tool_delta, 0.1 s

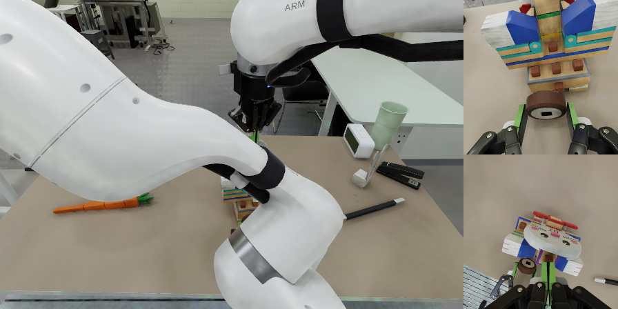R 56 349 504, 0 100 0, 87 0 48, 0. L 57 516 373, -15 53 83, 99 8 13, 51. Camera 562, 1 62 78, 100 -1 0

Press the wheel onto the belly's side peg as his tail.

R500500500500500500501 L496509509499502497460
